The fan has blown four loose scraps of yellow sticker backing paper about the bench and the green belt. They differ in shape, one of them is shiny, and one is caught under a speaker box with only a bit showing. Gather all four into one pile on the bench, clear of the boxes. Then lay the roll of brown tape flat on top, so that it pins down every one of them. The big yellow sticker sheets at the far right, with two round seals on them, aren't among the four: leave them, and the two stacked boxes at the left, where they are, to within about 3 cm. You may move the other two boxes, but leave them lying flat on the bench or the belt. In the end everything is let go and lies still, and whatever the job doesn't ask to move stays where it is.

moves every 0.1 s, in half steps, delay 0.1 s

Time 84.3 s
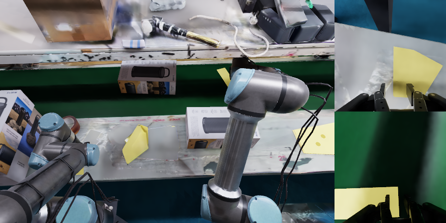C556 R605744459517598505532499405023 L395737345500600499403499477044

R498494500502500500478
R498496500502500500492
R498496502500500500492
R498496502500500500492
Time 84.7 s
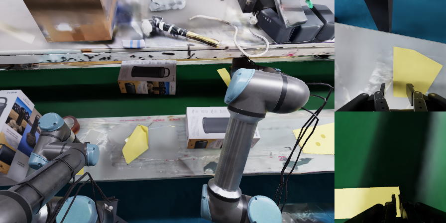C556 R605743459517598505532500405009 L395737345500600499403499477044

hold
hold
hold
hold
hold
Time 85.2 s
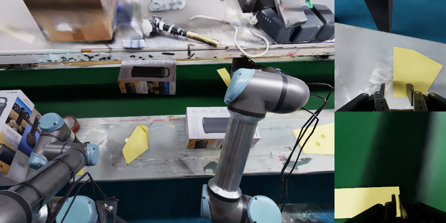C556 R604743459517598505532500405009 L395737345500600499403499477044

R500502500
R502504498
R502506498
R500500500
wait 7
R498474478
R496446457
R496446457
R497456466
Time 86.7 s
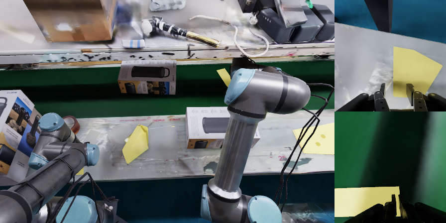C556 R604739457517598505532500405009 L395737345500600499403499477044

R500474478
R501486488
R501494494
hold
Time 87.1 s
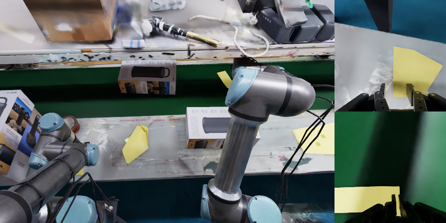C556 R604735454517598505532500405009 L395737345500600499403499477044

R502504504
R502506504
R499506506
R499506506
R500506504
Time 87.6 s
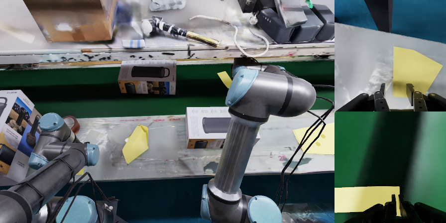C556 R604735454517598505532500405009 L395737345500600499403499477044

R500504502
hold
hold
hold
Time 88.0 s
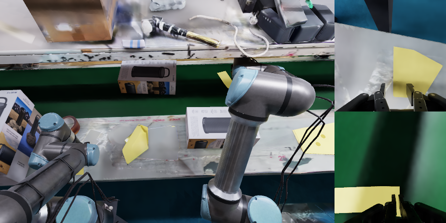C556 R604736454517598505532500405009 L395737345500600499403499477044

hold
R494500497
R482500496502504500492
R462500494502508502492
R436498492504514504492
R411494488504520504492
R387494483505526507492
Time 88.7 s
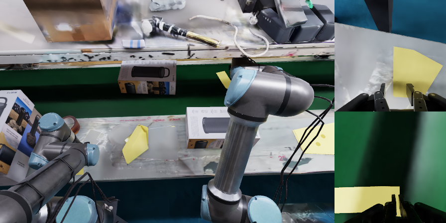C556 R599736453516599505528501404009 L395737345500600499403499477044

R364494475505532509492
R342496467507538509492
R325496458507542511492
R312496448507546511492
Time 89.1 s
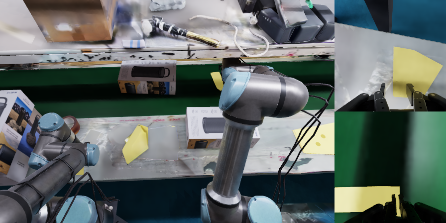C556 R582736450513599506514504401009 L395737345500600499403499477044

R301496437507550513492
R294496427505554513492
R291496414503556512492
R290496404503556512492
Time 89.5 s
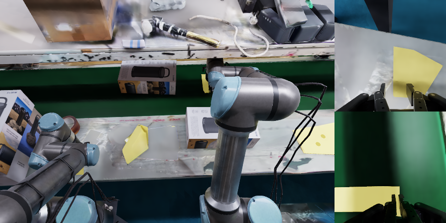C556 R558736443510599506493506400009 L395737345500600499403499477044

R293496394501558512492
R298496385501558512492
R306496380499558512492
R315496374499556510492
